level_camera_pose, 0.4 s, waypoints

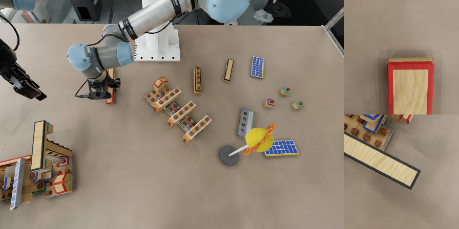R -363 397 254, 1 100 1, -68 0 73, 43. L -276 679 461, -4 97 26, -99 0 -13, 50. Camera 697, 5 90 43, 100 -5 0
R409599314501600501432500573043 L431670365496597526401500487050

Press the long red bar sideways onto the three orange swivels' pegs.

R409599314501600501432500573042 L431670365497597525401500487009
